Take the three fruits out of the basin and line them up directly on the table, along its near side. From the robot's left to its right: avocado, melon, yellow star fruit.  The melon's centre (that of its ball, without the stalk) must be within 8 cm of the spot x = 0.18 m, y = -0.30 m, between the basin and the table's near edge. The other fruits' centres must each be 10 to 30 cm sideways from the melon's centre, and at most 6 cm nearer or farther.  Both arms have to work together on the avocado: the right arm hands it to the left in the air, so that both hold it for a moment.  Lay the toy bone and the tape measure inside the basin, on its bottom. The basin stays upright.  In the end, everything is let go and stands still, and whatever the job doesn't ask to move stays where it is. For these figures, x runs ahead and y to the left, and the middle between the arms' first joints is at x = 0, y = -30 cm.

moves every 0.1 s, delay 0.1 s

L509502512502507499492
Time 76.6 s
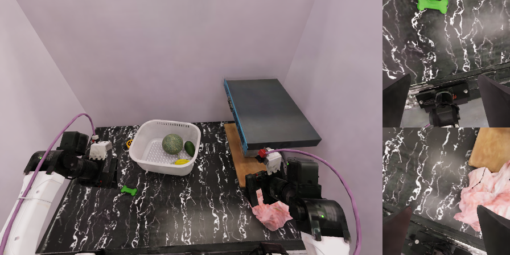C547 R553647320468567567592506538086 L418655329516592535598490482087

L519504524505514497492
L519504524505513497494
L524503533508517496492
L527500538511520495493
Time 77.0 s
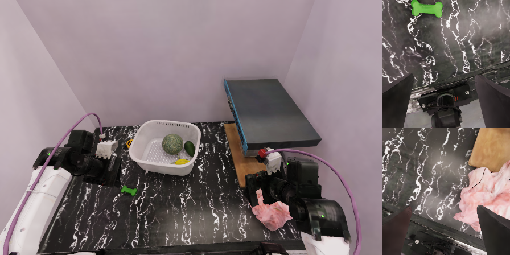C547 R553647320468567567592506538086 L421658332519592533596489475079

L523498532510517495495
L527497537511519494492
L528493541513521493492
L534492546515525492489
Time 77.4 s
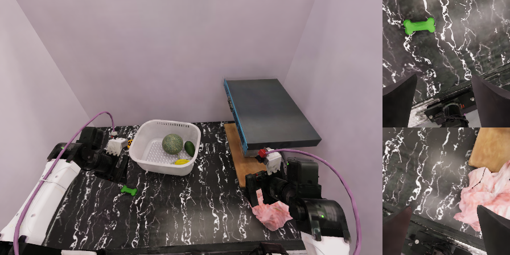C547 R553647320468567567592506538086 L427661339526591532591487461068

L538493549516527491494
L539493548516528490490
L539492548517527490493
L539490547517528489490
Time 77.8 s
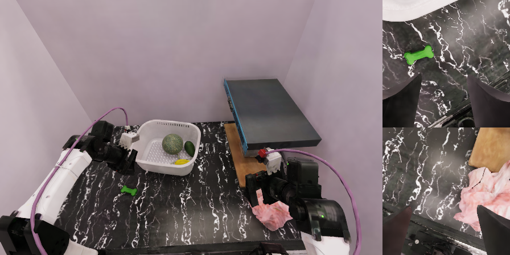C547 R553647320468567567592506538086 L435663350538587531580486442057

L540490546517528489494
L540491545517528489490
L540493545517528489493
L541496544516529489488
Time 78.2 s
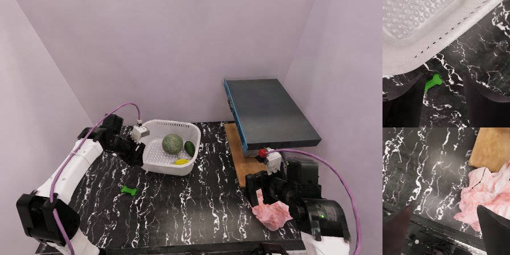C547 R553647320468567567592506538086 L444665362550582528564487424046

L541497544516529489492
L531495532513522490494
L529495527512521490492
L527494524511520490492
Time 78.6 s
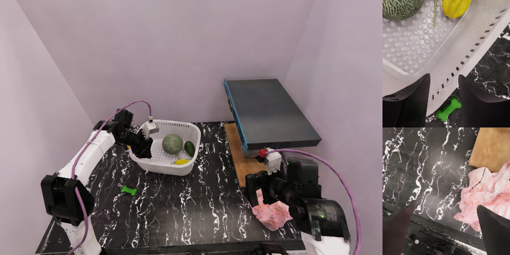C547 R553647320468567567592506538086 L452669373560576523545490411035

L528492527512520490495
L523495517508516492500
L520498510505514493493
L518495507505512493492
